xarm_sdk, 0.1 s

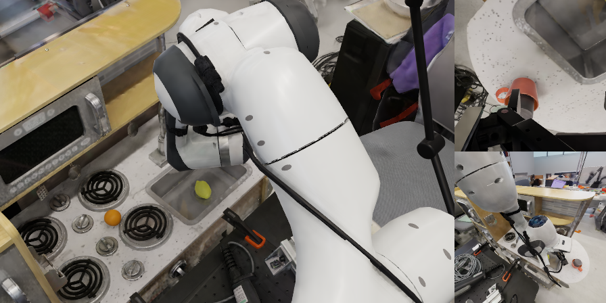R 557 -314 111, 26 -34 -91, 65 75 -9, 81. Camera -49 306 1073, 46 -46 -76, -71 -71 0
arm.set_servo_cartesian([556.9, -313.6, 110.6, -174.1, 24.5, 141.7])
arm.set_gripper_position(782)

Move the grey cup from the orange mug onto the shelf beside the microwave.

arm.set_servo_cartesian([576.5, -369.8, 102.6, -178.3, 34.6, 126.0])
arm.set_gripper_position(836)
